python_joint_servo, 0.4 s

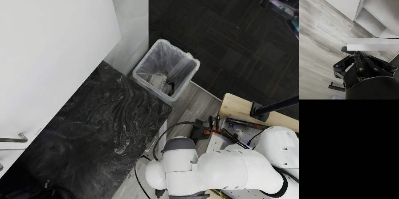R joints 24 74 10 -113 -134 166 -40, 221 247 -252, 4 1 -100, 34 -94 0, 10. Camera 426 112 998, 10 -24 -97, -92 -40 1
arm.servo_j([0.413, 1.293, 0.167, -1.965, -2.335, 2.905, -0.692])
arm.gripper.move(0.010)

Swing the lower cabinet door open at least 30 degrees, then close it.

arm.servo_j([0.452, 1.303, 0.121, -1.953, -2.305, 2.988, -0.756])
arm.gripper.move(0.000)
